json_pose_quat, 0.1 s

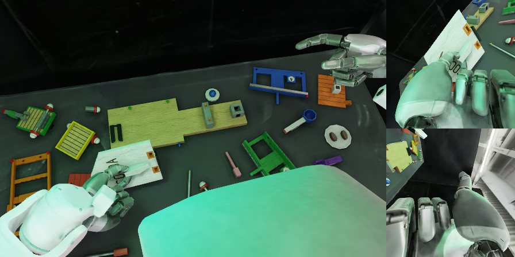R 480 -247 313, -7 99 -13, -83 1 56, 95, tips -61 -42 198, -63 -158 198, -25 -78 97, -5 -81 91, 14 -86 82. L 380 182 122, 68 -68 -28, -44 -7 -89, 14, tips -43 83 193, -43 105 193, -27 76 99, -5 78 94, 13 84 84. Camera 159 60 799, 41 -7 -91, -17 -98 0
{"right": {"position": [0.480, -0.247, 0.313], "rotation": [0.288, -0.372, 0.652, 0.595], "gripper": 0.095, "thumb": [-0.061, -0.042, 0.198], "index": [-0.063, -0.158, 0.198], "middle": [-0.025, -0.078, 0.097], "ring": [-0.005, -0.081, 0.091], "little": [0.014, -0.086, 0.082]}, "left": {"position": [0.380, 0.182, 0.122], "rotation": [0.125, -0.439, 0.670, -0.586], "gripper": 0.014, "thumb": [-0.043, 0.083, 0.193], "index": [-0.043, 0.105, 0.193], "middle": [-0.027, 0.076, 0.099], "ring": [-0.005, 0.078, 0.094], "little": [0.013, 0.084, 0.084]}}

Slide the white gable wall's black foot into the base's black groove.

{"right": {"position": [0.480, -0.246, 0.313]}, "left": {"position": [0.384, 0.185, 0.124], "rotation": [0.138, -0.388, 0.697, -0.587], "gripper": 0.000}}
